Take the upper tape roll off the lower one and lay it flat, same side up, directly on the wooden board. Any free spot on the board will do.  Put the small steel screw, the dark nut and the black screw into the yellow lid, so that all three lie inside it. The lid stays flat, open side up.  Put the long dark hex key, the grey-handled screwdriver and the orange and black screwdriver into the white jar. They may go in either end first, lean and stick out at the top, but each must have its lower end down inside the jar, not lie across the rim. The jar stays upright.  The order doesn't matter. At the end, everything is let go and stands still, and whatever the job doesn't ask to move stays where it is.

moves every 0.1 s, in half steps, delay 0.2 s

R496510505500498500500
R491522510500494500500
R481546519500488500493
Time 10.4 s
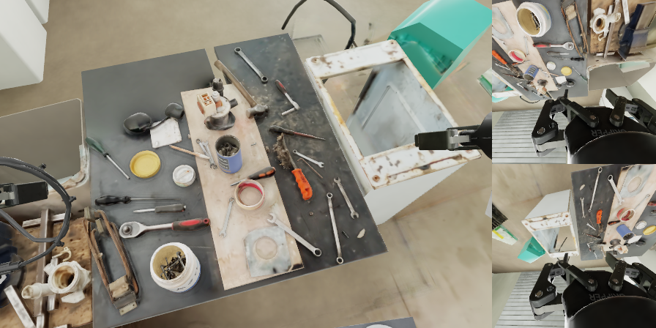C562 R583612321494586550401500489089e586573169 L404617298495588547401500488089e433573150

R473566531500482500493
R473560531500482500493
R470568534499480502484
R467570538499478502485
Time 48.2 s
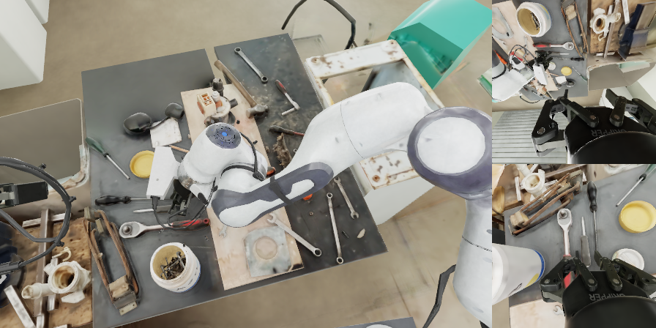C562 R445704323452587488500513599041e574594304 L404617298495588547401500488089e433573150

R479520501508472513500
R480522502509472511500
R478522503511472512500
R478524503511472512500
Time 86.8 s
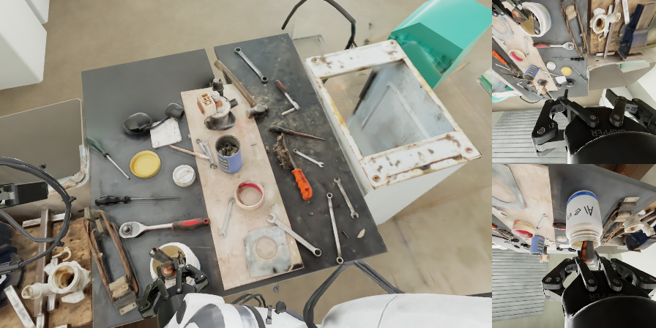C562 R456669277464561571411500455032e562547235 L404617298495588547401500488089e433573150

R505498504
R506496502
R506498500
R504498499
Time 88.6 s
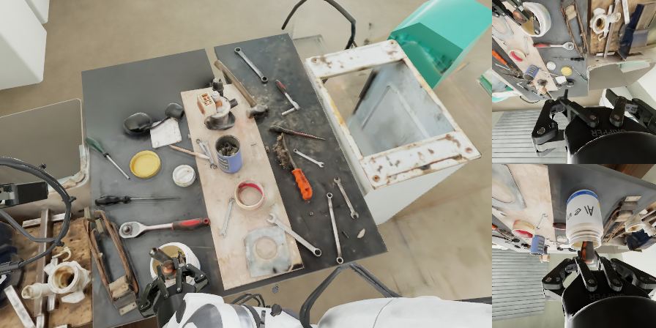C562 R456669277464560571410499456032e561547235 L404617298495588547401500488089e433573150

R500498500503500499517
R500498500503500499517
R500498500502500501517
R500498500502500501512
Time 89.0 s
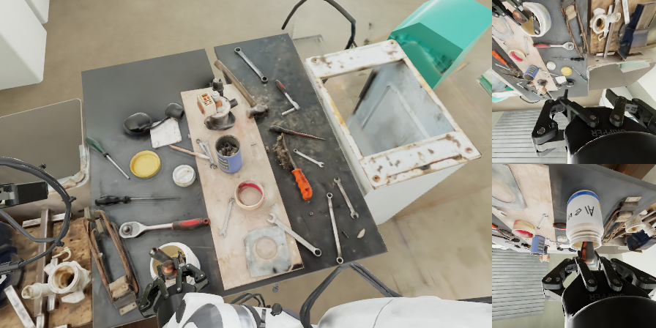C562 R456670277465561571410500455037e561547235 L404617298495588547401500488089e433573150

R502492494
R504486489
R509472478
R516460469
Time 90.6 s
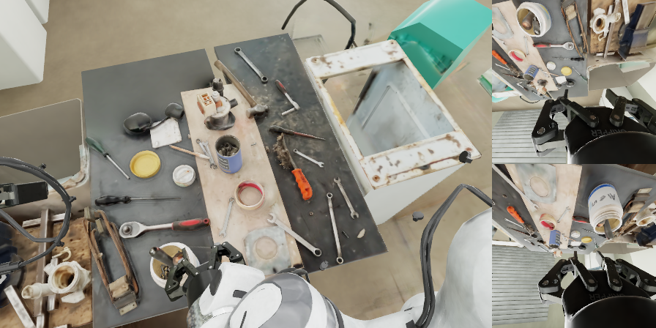C562 R477650285472568568408502460049e601554258 L404617298495588547401500489089e433573150

R557484527489502501500 L542518505496508499500
R560486530489504501500 L558528508494512498500
R569484541488506498500 L574534511492514498500
R552488529490504499500 L560530509495510496500
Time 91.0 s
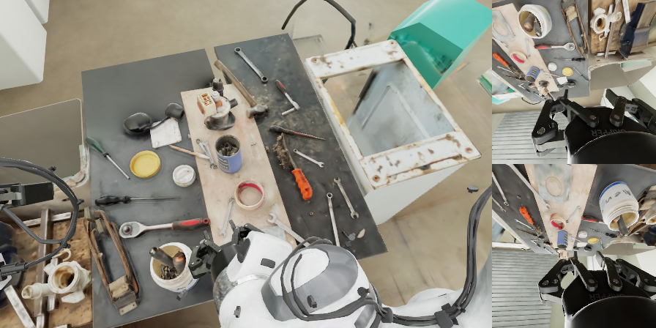C562 R486647291474571565408502462049e615559259 L407618298495588547400499492089e432573150

R553488532489502501500e572544485 L568534511493510496493
R555488532489502501500e571548481 L575536514493512496493
R564488542488504498500 L589542516490516497494
R551490531489504501500 L575536516492512498500
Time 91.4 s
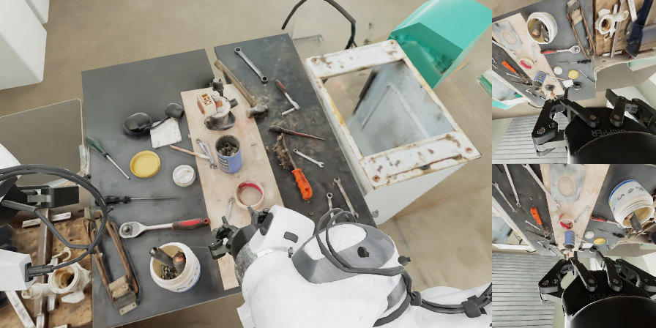C562 R496644298478575563407502464049e627567257 L417622299499590543400499499082e428572151

R552488534489504501500 L576538518492512498492
R556490535487504500500 L580540519493512496491
R564488542487504500500 L589542523493514496491
R548490532489504501500 L573536521495512496500
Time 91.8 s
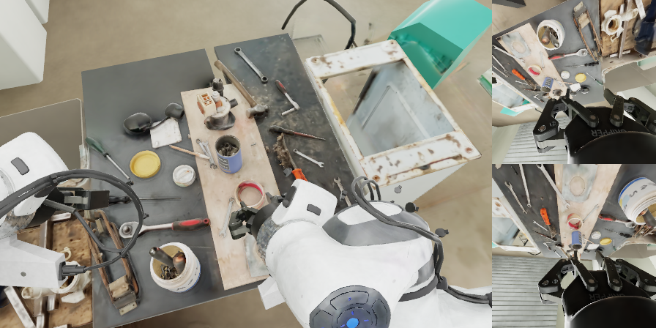C562 R504642303480577560406502466049e635572253 L427626300501592539400499507078e425569154

R549488537489504503500 L575538520494512498491
R552488540489506503500 L579540521494512498491
R561486547487506500500 L589542523494514498492
R548486541489504501500 L574534520495510496500
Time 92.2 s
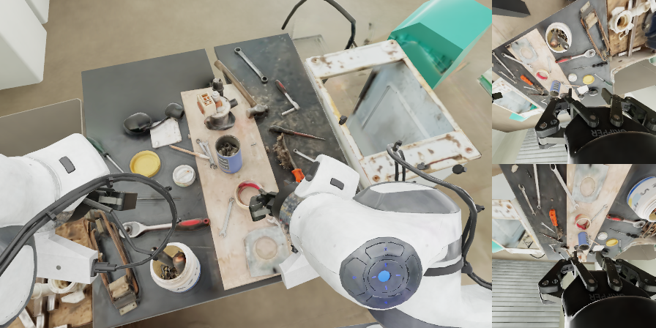C562 R513640309483581557405502468049e642579250 L437631301504593536401499514069e423565159

R549484543489506501500e523524476 L575536520495512496492
R552484546489506501500e519520475 L579536521492512498491
R560484555487508500500 L591538525492514498492
R548486547491506501500 L574530524494512498500
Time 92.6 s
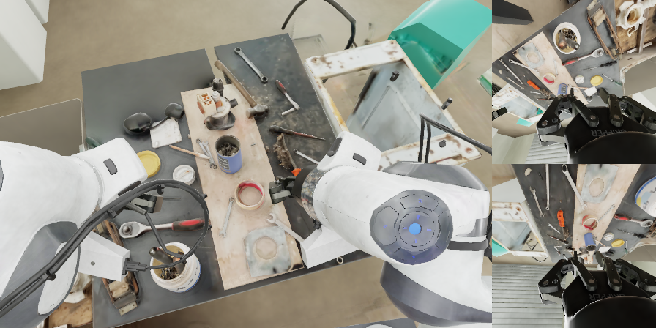C562 R522638315485584553405502470049e647584245 L448637302506594532402499522061e421560165

R550486548489506501500 L578532525492512498491
R554488549489506501500 L582536524492512498491
R562486556487508500500 L593540526492514498492
R546488546491506501500 L577534523492510498500
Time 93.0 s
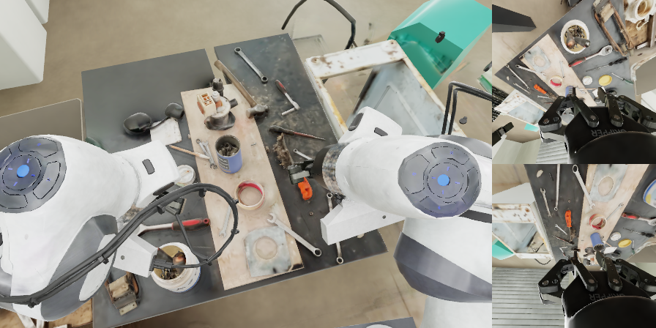C562 R532637322488587548404502472049e650587241 L459642304507596528405498530048e421555174

R550488548489506501500 L579538523492510498492
R553488551489506501500 L581540524492512498491
R563486558487508500500e496492492 L591544523492514498492
R549488549491508501500e494488494 L575536520492510498500
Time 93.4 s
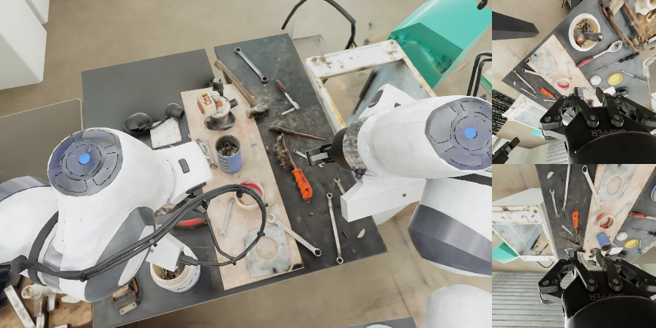C562 R541635328490589544404502474049e651589239 L470647305508597524407498537040e423550184

R552488553492508499500 L579538521492510498494
R558490554490510499500 L582540524492512498494
R564490561489510496500 L591546523492514499494
R550490554490508497500 L575540520494510498500
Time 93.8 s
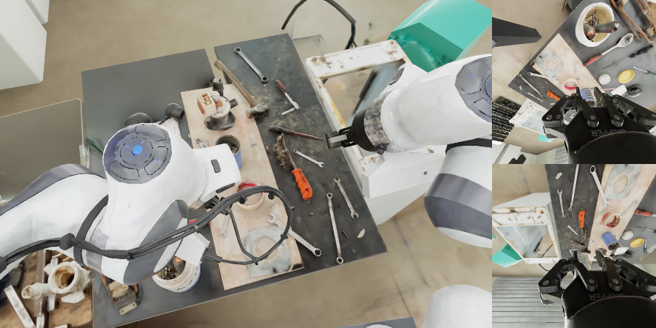C562 R549634334490591540403500475049e652590237 L479652307508597521410498544037e426547192

R551490556490508497500 L577542521494510498500
R556490560490510497500 L581544524494512500500
R565490567489512496500e477460514 L587548524494514500500
R551492558491510495500e477458514 L570540523496510501500
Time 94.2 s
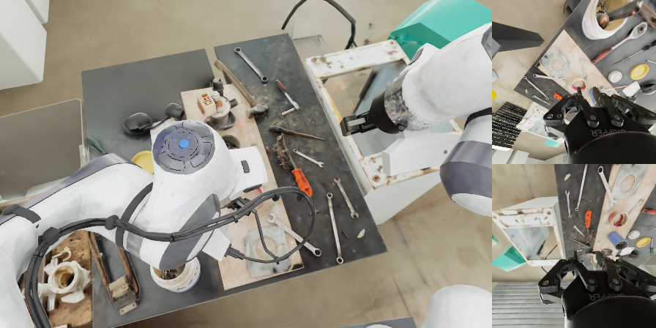C562 R558633340491593536403499477049e652591237 L489658308509598517413499550033e430546203

R554490561492510493500 L572544525495512503500
R559490563490512491500 L574548526495512503500
R570490571489512490500 L584552527495514503500
R554490561491512489500 L570542525497510503500
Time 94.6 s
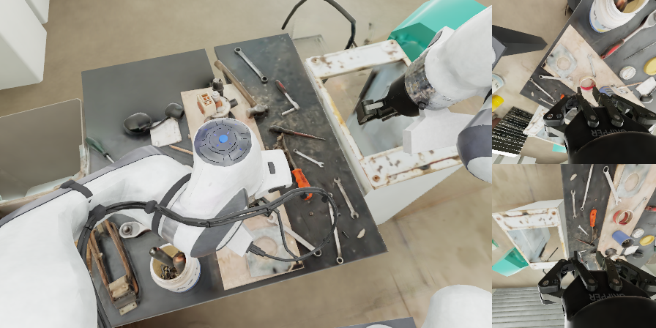C562 R568632347490595530402497479049e652591238 L501664309509599512418500557033e435546215

R554488566491512489500 L572546525497510503500
R556486568491512489500 L575548528497512503500
R564484575489512488500 L582552526497514503500
R552484567491512489500e457438535 L568544524497510503500
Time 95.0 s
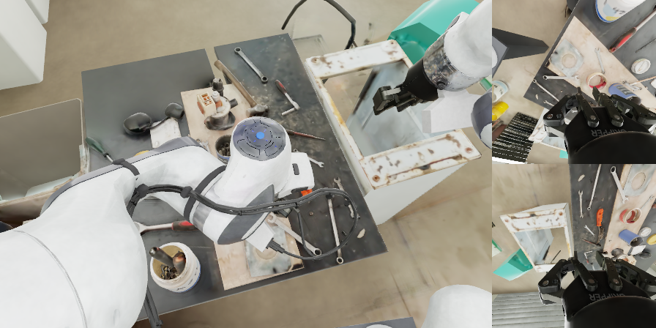C562 R577632353492596526402497481049e651590240 L511670311507599509422500563033e440547226

R549484564493512489500e457438535 L570548523497510503500
R547482562493512489500 L574550524496512505500
R554482561492512487500 L581554524496514505500
R542482553494512487500 L565544521494510504500
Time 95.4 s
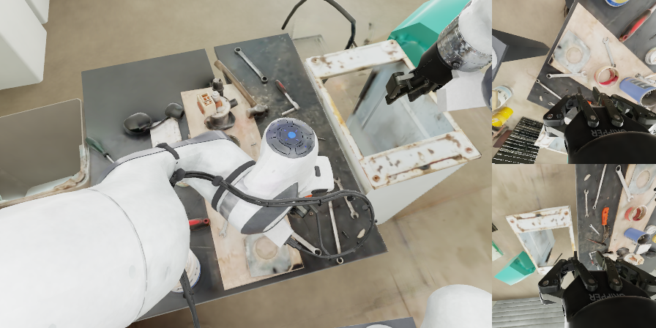C562 R585631359492597521402495483049e649588243 L521676312506600506427500568033e446551236

R533482548495510488500 L567548520494512504500
R524482542497510489500 L569548522496512507500
R523482539497510489500 L579552523496514507500
R521482534499510489500 L563542520496510507500
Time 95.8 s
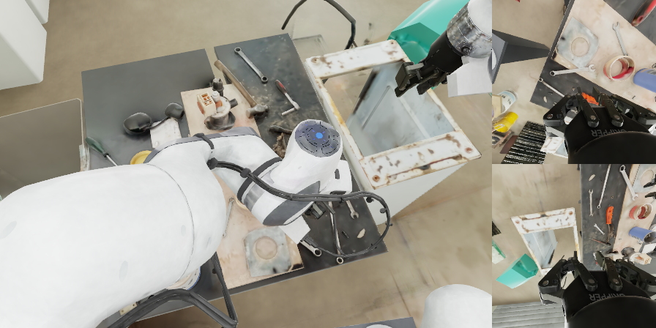C562 R590631363493598518401496484049e648586246 L530682314505600504431501573033e451555244

R515482530499510489500 L561550520496510505500
R511482525501508490500 L552552521498508506500
R507484523502508488500 L548552522498508506500
R507484523502508488500 L538544521498506506500
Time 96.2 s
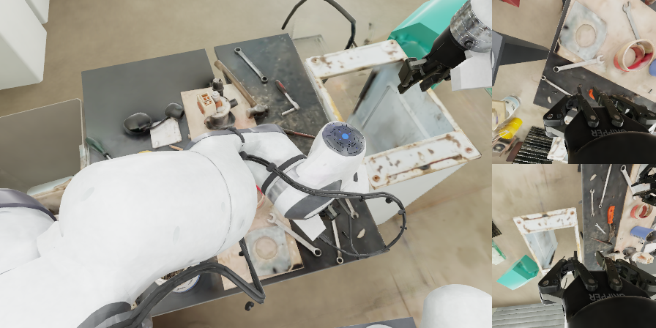C562 R592631365493598516401495485049e647585247 L540688314503600501436501577033e457562251

R507484523502508488500 L527542519498504506500
R506486521501508490500 L517538518
R503488516501508490500 L511534518
R501494509502506494500 L508530515
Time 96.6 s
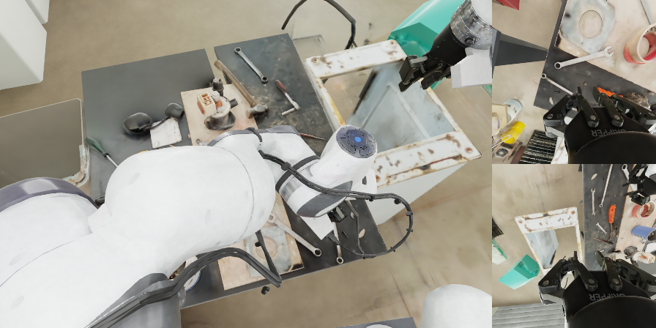C562 R592630367495598517401497486049e646584248 L546695315502600499439502580033e462568257

R499498504501506496500 L506526514
L506520514
L504520514
R498504499 L504522514
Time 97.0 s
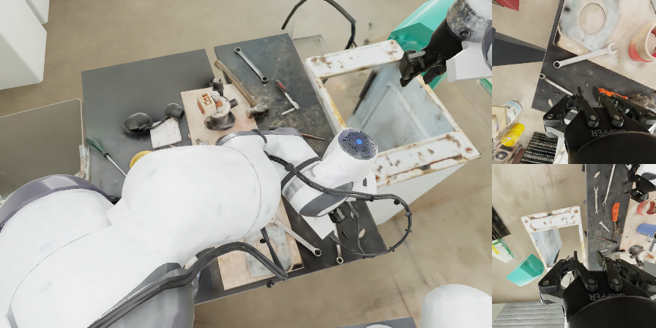C562 R593629368500599517401502488049e643580249 L546698316501600498440502580033e463570258

R499504497 L502524513
L502520513
R497500497 L504514514
R497500495 L506510514
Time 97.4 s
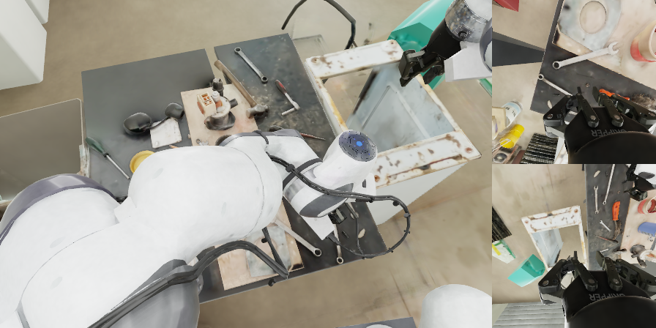C562 R593629368500599517401502489049e643580249 L546700315500600497440502580033e464571259

R499500496 L506508514
R499502496 L504506514
R497502495 L504508514
R495502496 L505508512
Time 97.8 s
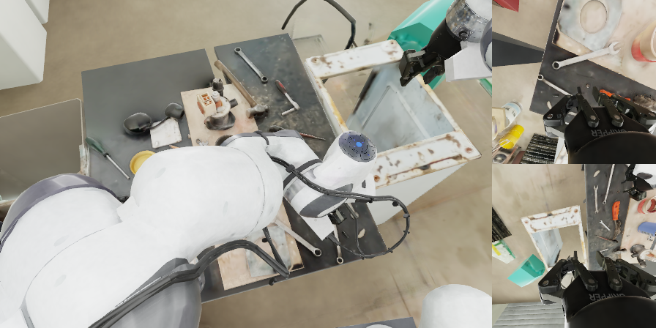C562 R593629368500599517401501490049e643580249 L546701316500600498440502580033e464572260

R495500496 L504506508
R494500498 L503504505
R498498499
hold
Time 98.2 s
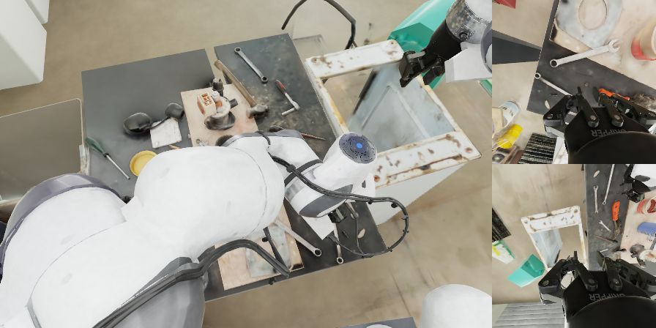C562 R592629368499599517401501489049e643580249 L547702317500600499439500580033e465572260

hold
hold
hold
hold
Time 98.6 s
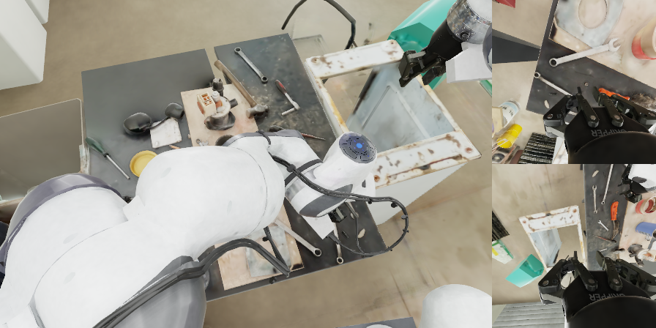C562 R592629368498598517401500489049e644581249 L547702318500600500439500580033e465573260

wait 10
L496502501500502500500
L492508504
L492510506
L490516505
L492522506
L492524504
L495526503
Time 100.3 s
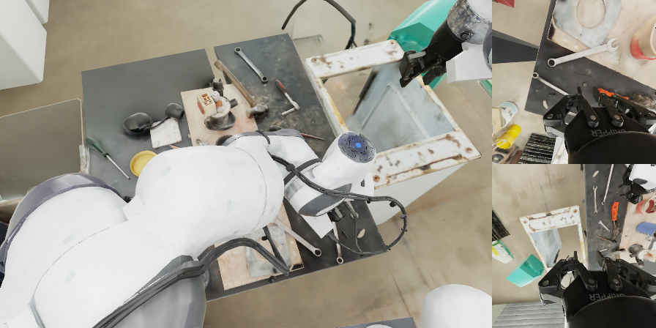C562 R593629368498598517401500489049e644581249 L546702318500600500439500579033e465573260

L497528501
L498526499
L500528500
L500528500
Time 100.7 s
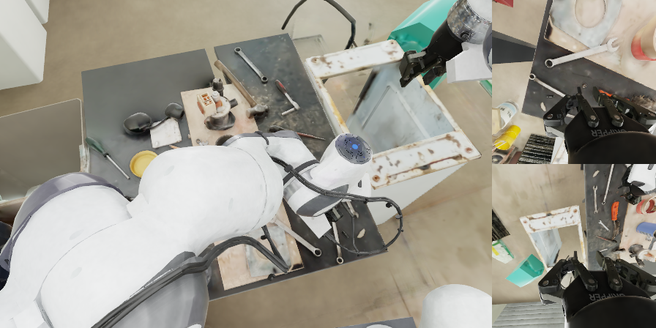C562 R593629368498598517401500489049e644581249 L545705319499600500439500579033e465574261

L500526500
L500528500
L500528500
L502526501
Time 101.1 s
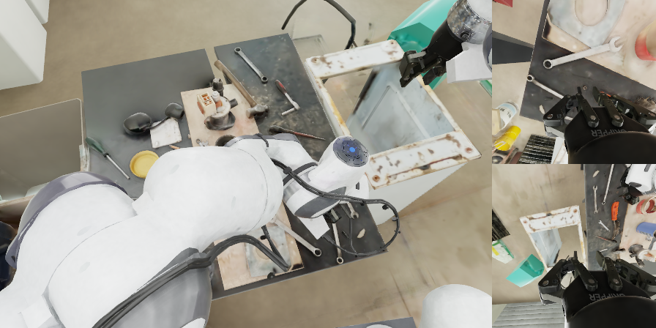C562 R593629368498598517401500489049e644581249 L545708319500600500440500580033e466575262

L502526501
L502528501
L504524501
L504524501
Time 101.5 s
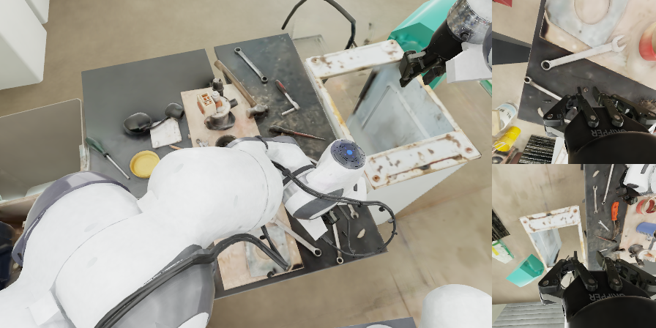C562 R592629368498598517401500489049e644581249 L545710319500600499440500580033e466577263

L504524501
L506524502
L505524504
L507526504
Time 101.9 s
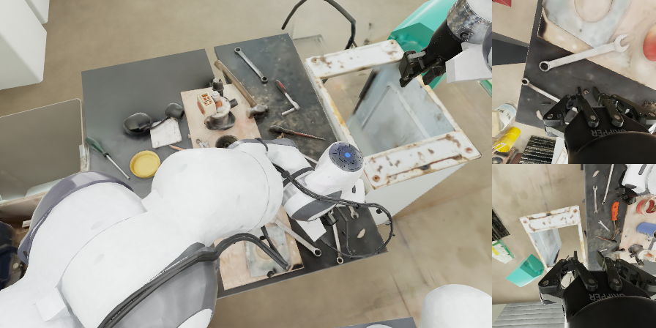C562 R592629368498598517401500489049e644581249 L545712318500600499440500580033e467577263

L508532507
L500500500
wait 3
L500498500
hold
L500496500500500500467
L500496500500500500467
L500496500500500500467
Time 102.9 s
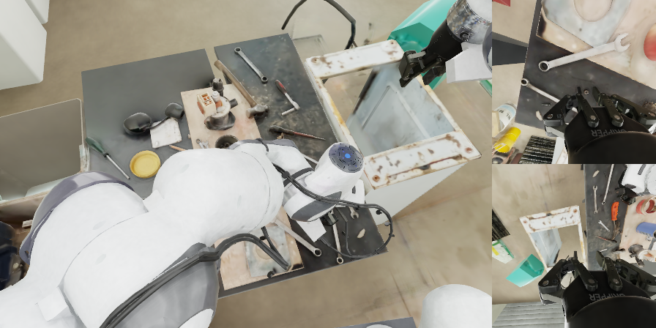C562 R592629368498598517401500489049e644581249 L545712318500600500440500580033e467578263

L499498497500500500482
L499498497500500500491
L499498497500500500491
L499498497500500500491
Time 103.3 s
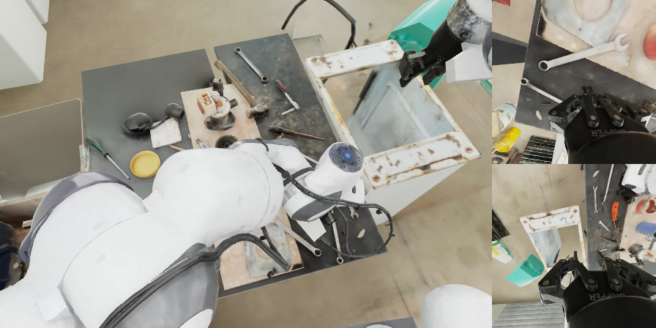C562 R592629368499598517401500489049e644581249 L545712319500600500440500580009e467577263

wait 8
L499494497
L499490497
L499478497
L497468497
L492454498
L489442494
L468434500
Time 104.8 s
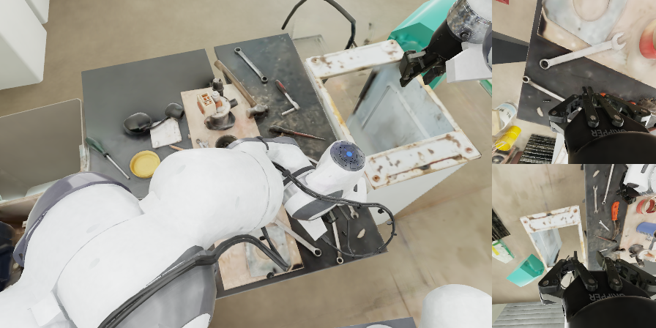C562 R593629368499598517401501489049e644581249 L546709319500600501440499580009e466576262

L448432504495500503491
L425440511493502502491
L411450515494502500491
L407458516492502499491
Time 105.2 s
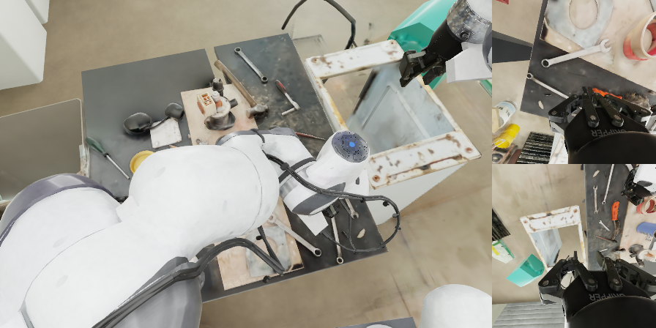C562 R593629368499598517401501489049e644581249 L542700321500600503439498580009e463571259

L405464515492502499491
L409466515494504500491
L410468513494504500491
L436476504494504500491
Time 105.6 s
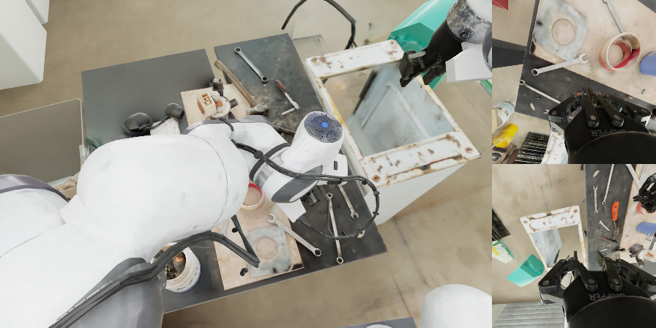C562 R593629368499598517401501489049e644581249 L527693327499600502439498579009e455564256

L435476506494504500491
L432476510494504498491
L420476514494504498491
L434480510494502498491
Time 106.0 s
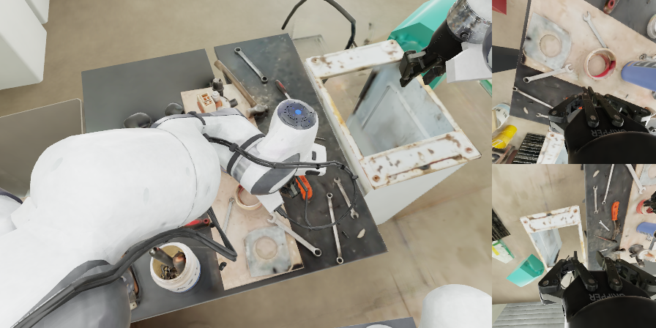C562 R593629368499598517401501489049e644581249 L517690330499600502439498579009e451561254

L431480511
L429480513494504498491
L421480517496504499491
L435484513
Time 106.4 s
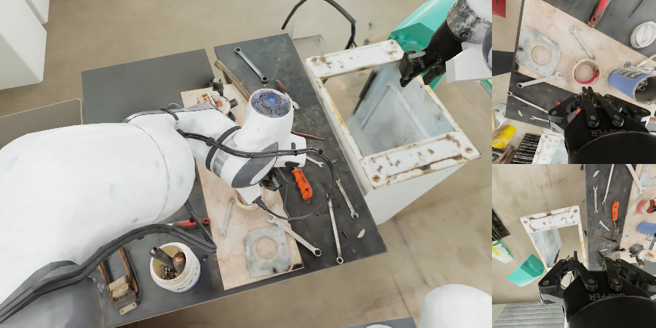C562 R593629368499598517401501489049e644581249 L505687333499600502439498579009e446558252

L430486515
L427488517494504498491
L419488522494504498491
L436490517494504498491
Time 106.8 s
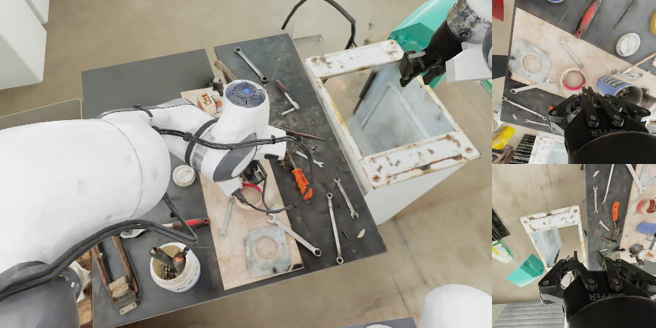C562 R593629368499598517401501489049e644581249 L494685337499600502439498579009e442556251

L432496516
L430500515
L420504518
L438502516
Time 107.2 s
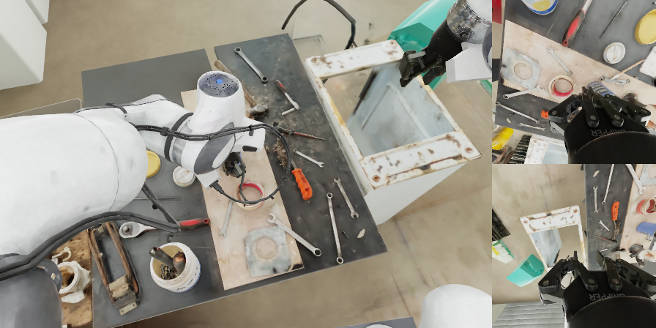C562 R593629368499598517401501489049e644581249 L483685341499600501439499579009e439556250

L436506517
L434510521
L425516524
L441514521
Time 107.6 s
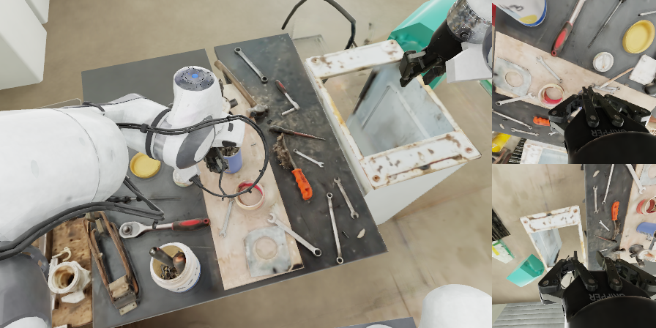C562 R593629368499598517401501489049e644581249 L473686344498600500439499579009e437556251

L440518525
L438524528
L430530534
L446530531
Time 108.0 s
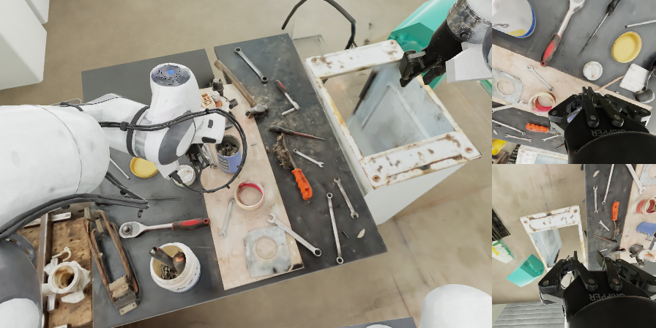C562 R593629368499598517401501489049e644581249 L461687346498600500439499579009e434556252

L443534532
L440538535499504496491
L432540541499504496491
L445534539499504496491
